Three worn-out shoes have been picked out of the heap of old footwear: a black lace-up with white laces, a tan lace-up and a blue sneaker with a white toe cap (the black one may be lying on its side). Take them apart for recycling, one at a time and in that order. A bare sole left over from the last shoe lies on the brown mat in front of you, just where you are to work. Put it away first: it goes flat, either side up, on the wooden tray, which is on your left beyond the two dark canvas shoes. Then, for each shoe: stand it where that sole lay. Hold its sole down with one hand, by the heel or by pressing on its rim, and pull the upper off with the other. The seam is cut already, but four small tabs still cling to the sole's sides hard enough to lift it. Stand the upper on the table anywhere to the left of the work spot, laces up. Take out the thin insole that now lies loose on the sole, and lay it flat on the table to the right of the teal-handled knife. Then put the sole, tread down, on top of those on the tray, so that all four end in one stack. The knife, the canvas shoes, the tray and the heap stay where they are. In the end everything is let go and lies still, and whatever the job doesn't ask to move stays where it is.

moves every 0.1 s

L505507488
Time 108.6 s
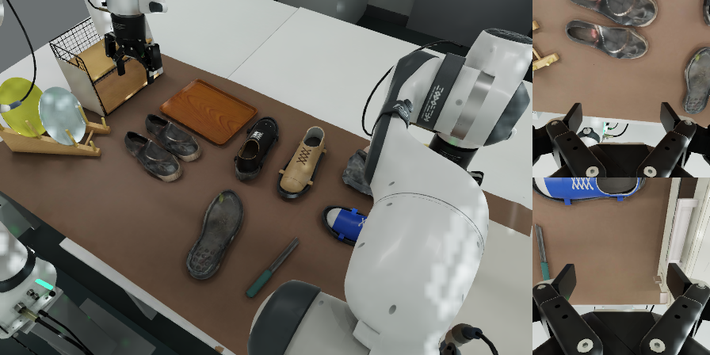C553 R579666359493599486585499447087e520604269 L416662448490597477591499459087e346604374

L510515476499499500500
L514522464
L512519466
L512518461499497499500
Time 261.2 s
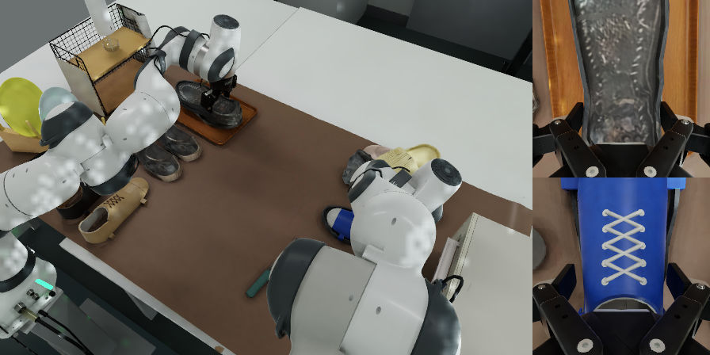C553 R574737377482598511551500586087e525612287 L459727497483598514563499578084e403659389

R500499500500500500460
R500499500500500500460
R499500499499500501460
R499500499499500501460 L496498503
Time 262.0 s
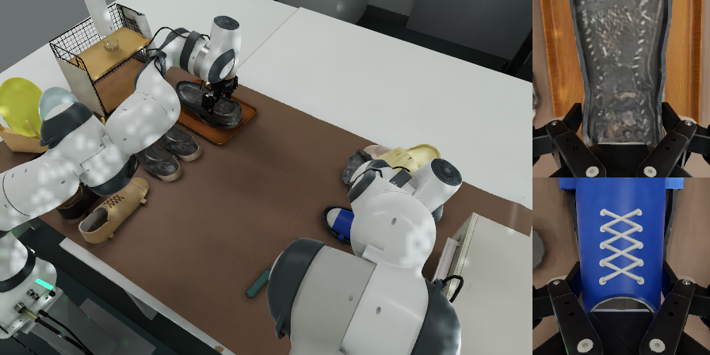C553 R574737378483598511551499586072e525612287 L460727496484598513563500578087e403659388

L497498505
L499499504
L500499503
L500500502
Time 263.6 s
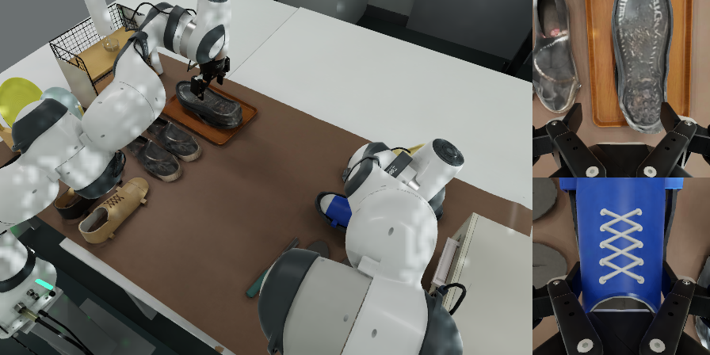C553 R567724381479597511553502585072e522609282 L455703487485598515562498578087e402645376

R485491496500502496490 L491505497
R489492495500502495490 L493504498
R491490496500502495490 L497502497
R492489497501503495490 L499501497
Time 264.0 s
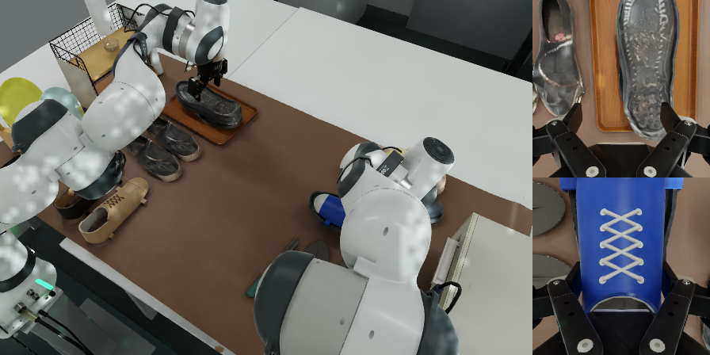C553 R563725381478597510553503585072e521608282 L453704487483598514562499578087e402645376

R492487497501503495490 L501500498
R493488497502502494490
R496488496502502494490
R498489496502501494490 L500498501
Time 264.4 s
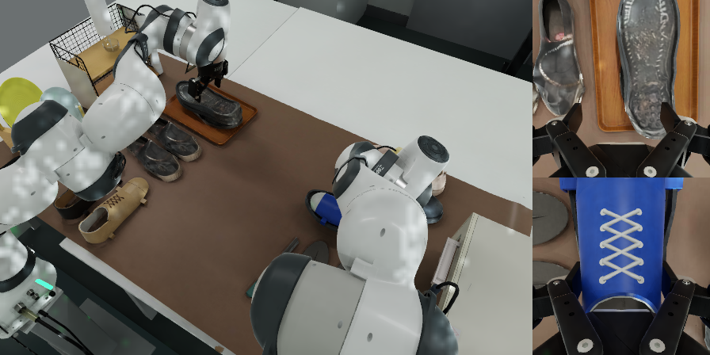C553 R561724382478597510555503584072e520608281 L453705486483597515563500578087e402645375

R500490496501501495490
R501490496501501495490
R502490496501501495490
R502490496501501495490
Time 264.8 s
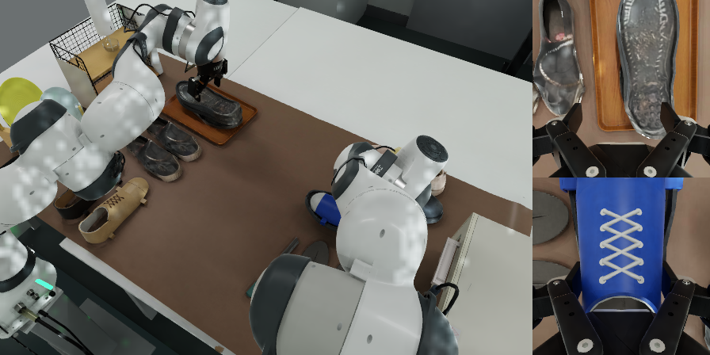C553 R561723381480597510555503584072e520607280 L453704486483598514563499578087e402645375

R500491497502501496490
R499493497502501497490
R499496497
R501499498
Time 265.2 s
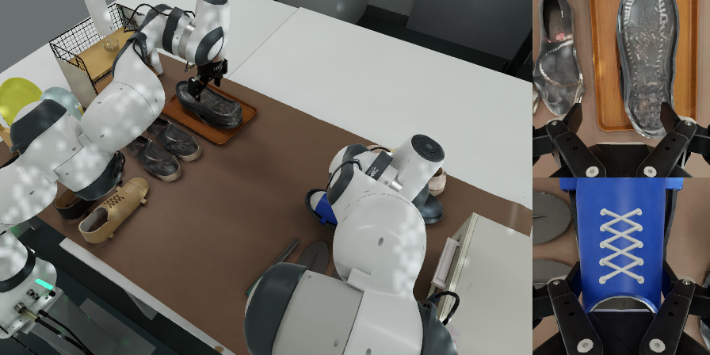C553 R560721381483598512555500583072e519606277 L453704486483598514563499578087e402645375

R502501499
R503503501
R503503502
R502502503
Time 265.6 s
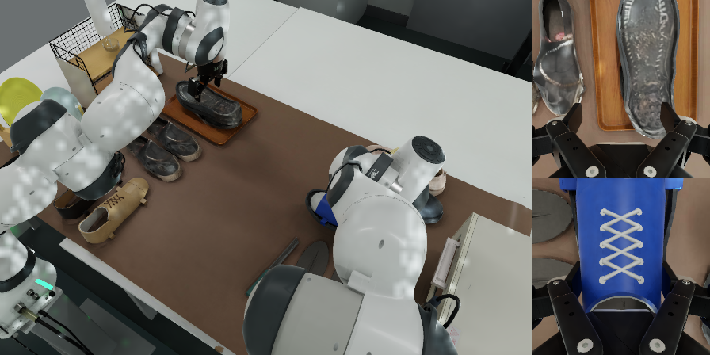C553 R561721380483598512556499583072e519606277 L453704486483598514563499578087e402645375

R501502503
R501502503
R501502503
R502502503
R502502503
R502501503
R501500503
R501499503
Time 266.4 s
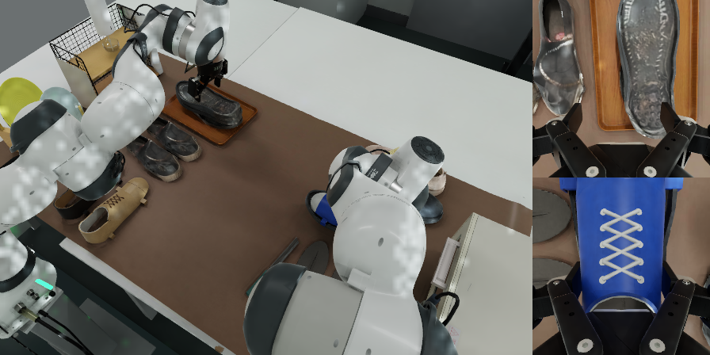C553 R561722380483598512556499583072e519606277 L453704486483598514563499578087e402645375

R501499502
hold
hold
hold
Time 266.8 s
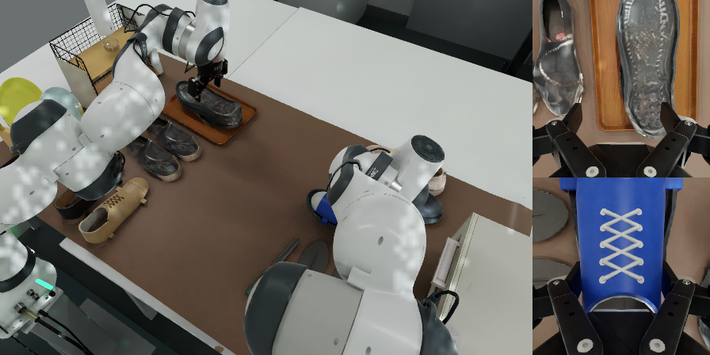C553 R561721381483598512556499583072e519606278 L453704486483598514563499578087e402645375

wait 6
R484500498499506500490 L493501488498506500500
R470501497500512500490 L485502475496512499500
R463502497500515500490 L482503469495514499500
R454502494501517499490 L477502458494516498500
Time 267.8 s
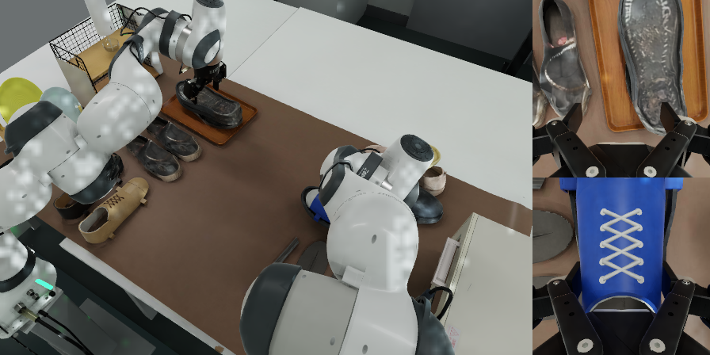C553 R555723382483598512564501577072e517606277 L451705482484598513571502570087e401642370

R451500490501519499490 L473501452493517497500
R456498488501518499490 L474501455493516497500
R455497487502519499490 L472502454492516497500
R455496487502520498490 L471503454492517497500
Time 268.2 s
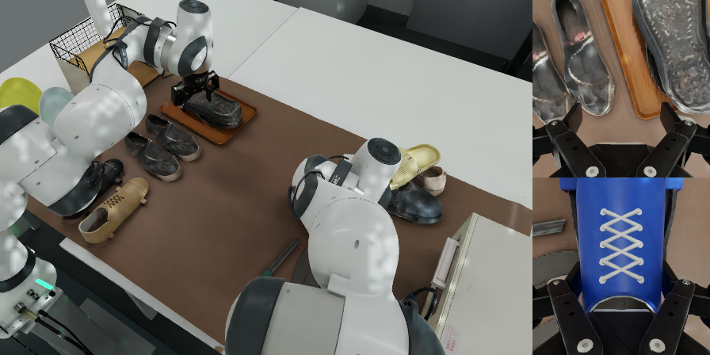C553 R542724382486598514577502564072e514604274 L445705471487599510582505557087e397634359

R459497487502518498490 L473504459493516497500
R456497487502518498490 L472504457493517497500
R455498488503519499490 L472504455493518497500
R460498489503518499490 L475503458493516497500
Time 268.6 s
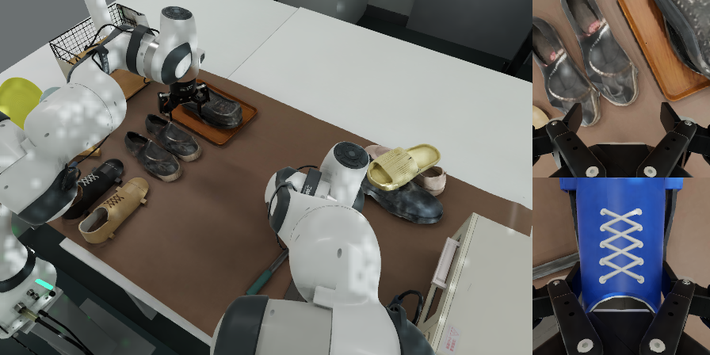C553 R530725381489598515586502551072e512603271 L438706462489599506590508543087e392628351

R458498488503519499490 L474503457493516497500
R457498488503520498490 L473504456493517496500
R461497489503518498490 L475504460493516497500
R458497489503518499490 L474505458493517496500
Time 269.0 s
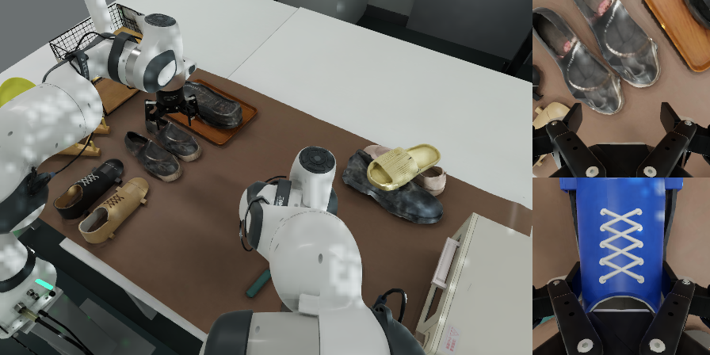C553 R516726380493598517595501532072e509602268 L431707449491600501597509524087e383621343

R457496489503519499490 L474505457492518497500
R462496490503518499490 L476504461493516497500
R459497491503519499490 L476505460493516497500
R457497491504519499490 L475505458493517497500
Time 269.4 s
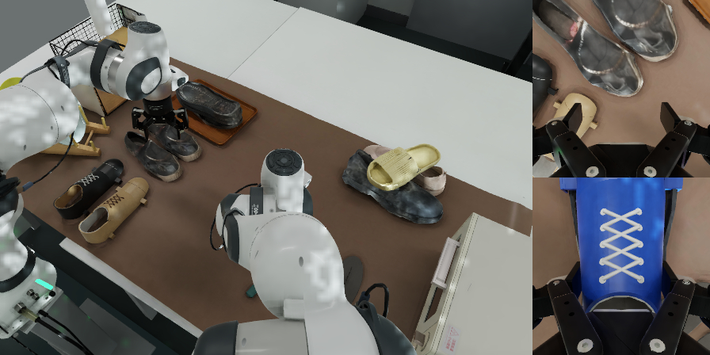C553 R504727379497598517599501514072e507602267 L424707439492600496599508505087e376617337

R462497491504517499490 L476505462494516497500
R459497491504518499490 L475504460493516497500
R458498491503519499490 L473504458493517497500
R462498492503518499490 L475504461493516498500
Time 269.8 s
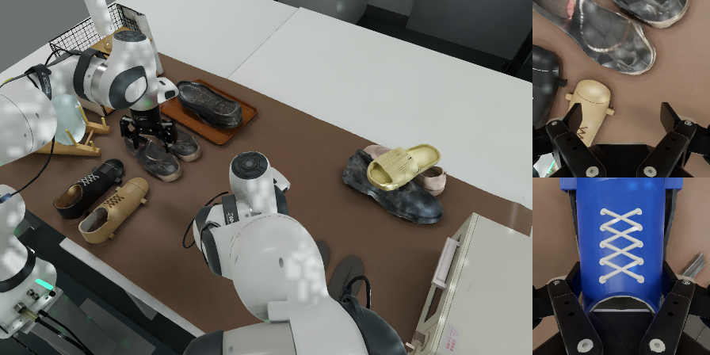C553 R491727378501598518600500495072e505602267 L418709428493599491599506487087e368614331

R460499492503518500490 L474503459493517498500
R459500493502519500490 L472503458493517498500
R463500495502517499490 L474501462494515499500
R463502497501518499490 L471501460495516499500
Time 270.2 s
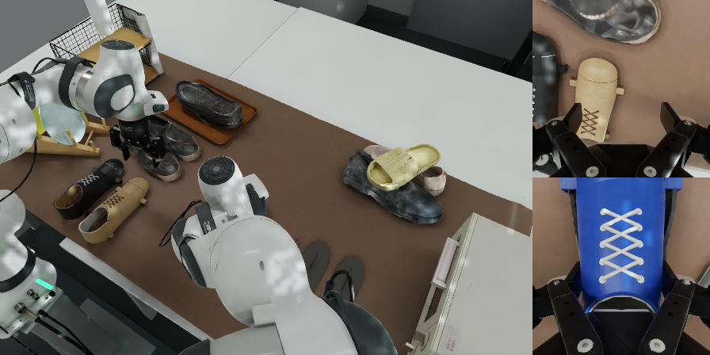C553 R479727376505598519597499476072e502602267 L412710417493598484595502469087e362613326

R464503499501519500490 L470500459496517499500
R468504501501517500490 L471499462497516499500
R470508502501514500490 L478498473499510500500e482509470
R472510503501510500490 L485497484501505500500e488508477
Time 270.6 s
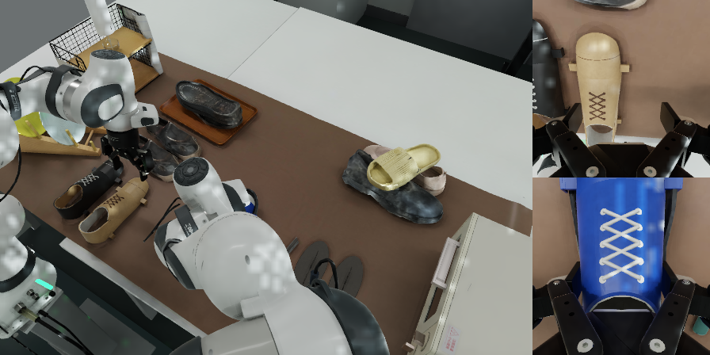C553 R471728375508598518592499462072e501603269 L407711409491598480590500456087e357613321

R475511503501508500490 L490496491
R480509502501506499490 L492496495
R485510502501504499490 L492496496
R490510502 L492497496
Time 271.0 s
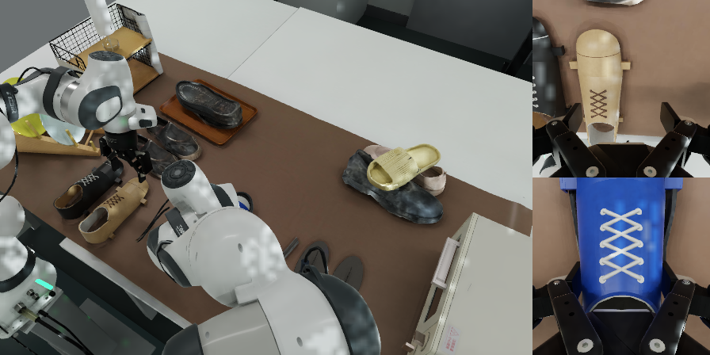C553 R466732375510598517589499455072e500604274 L405711408490598481589500455087e355614319

R492510502 L493497496
R493510502 L496498496
R493507502 L498499497
R492507503
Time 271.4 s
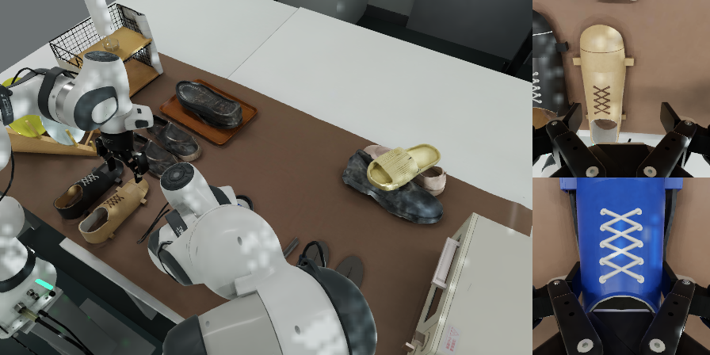C553 R466735375511598516589497455072e499605276 L404710407490598482589501455087e355615317

R492507503503499501490
R492507503503499501490 L502500500
R493505503503500501490 L503501500
R493503502 L503501500
